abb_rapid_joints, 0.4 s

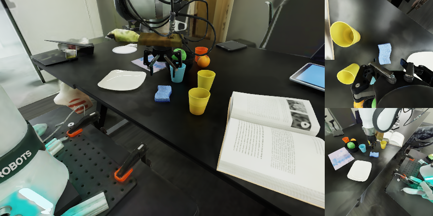R joints -36 33 45 -127 -42 144 11, 525 109 97, 1 0 -100, -51 86 0, 89. Camera 53 -309 395, 60 54 -59, 66 -75 0
MoveAbsJ [-35.7,32.7,45.3,-127.2,-42.2,143.5,10.6], vmax, fine, tool0;
g_MoveTo 89.0;

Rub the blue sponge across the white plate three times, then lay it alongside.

MoveAbsJ [-29.7,41.5,37.9,-122.8,-49.6,146.4,14.0], vmax, fine, tool0;
